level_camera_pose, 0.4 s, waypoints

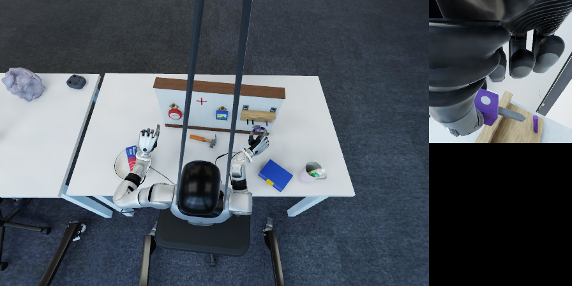R 213 840 535, -15 -24 96, 92 -40 4, 27, tips -40 74 129, -38 114 129, -32 75 77, -47 78 73, -57 81 60. L -236 838 531, 42 17 89, 23 -97 8, 34, tips 13 74 132, 10 121 131, 14 81 76, 29 84 75, 42 84 66. Camera 1057, 2 88 48, 100 -2 0
R553710384485476596592460504027t500500500i500500500m500500500r500500500l500500500 L441709383542517589523403508034t500500500i500500500m500500500r500500500l500500500

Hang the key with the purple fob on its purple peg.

R567732392508498600600494492000 L441709383542517589523403508036t500501500
